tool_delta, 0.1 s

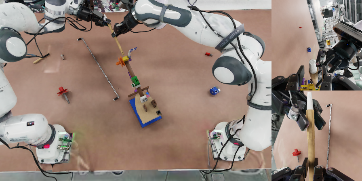R -125 768 622, -72 68 -15, 55 69 48, 13. L -164 752 695, 93 19 -30, 12 -96 -23, 37. Camera 1042, -1 94 34, 100 1 0

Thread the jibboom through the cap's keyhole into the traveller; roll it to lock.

R500500500500500500487 L500500498499500500499
